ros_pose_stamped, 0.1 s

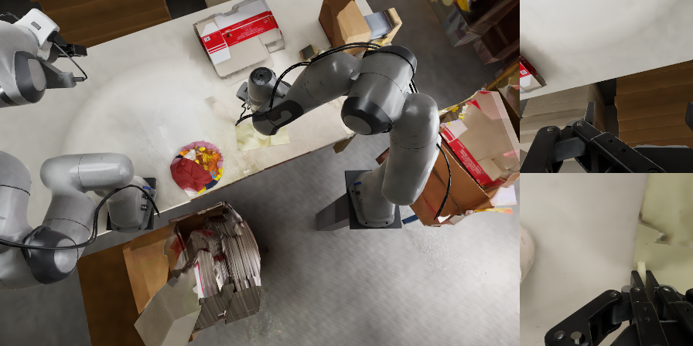R 302 -36 18, 0 0 -100, -98 -22 0, 9. L 350 537 418, 50 1 -86, -2 100 -1, 88. Camera -247 -8 1247, 25 -2 -97, -2 -100 1
right_pose: {position: {x: 0.3017, y: -0.0360, z: 0.0177}, orientation: {x: 0.782, y: -0.624, z: 0.000, w: 0.000}}
right_gripper: {position: 0.0087}
left_pose: {position: {x: 0.3503, y: 0.5366, z: 0.4181}, orientation: {x: -0.010, y: 0.965, z: 0.000, w: 0.261}}
left_gripper: {position: 0.0876}

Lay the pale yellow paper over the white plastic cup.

right_pose: {position: {x: 0.2985, y: -0.0375, z: 0.0424}, orientation: {x: 0.782, y: -0.624, z: 0.000, w: 0.000}}
right_gripper: {position: 0.0000}
